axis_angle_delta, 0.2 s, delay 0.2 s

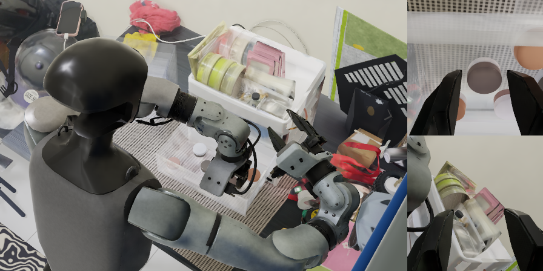R 300 -162 305, 36 93 13, 64 -34 69, 43. L 254 -89 93, 0 0 -100, -12 99 0, 39. Camera -275 -425 1093, 47 37 -80, 61 -79 0

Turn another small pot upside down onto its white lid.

right position: 0.0 0.0 0.0; gripper: 4.4
left position: 0.4 1.1 3.7; rotation: -0.20 -0.11 -0.97 2.5; gripper: 3.8
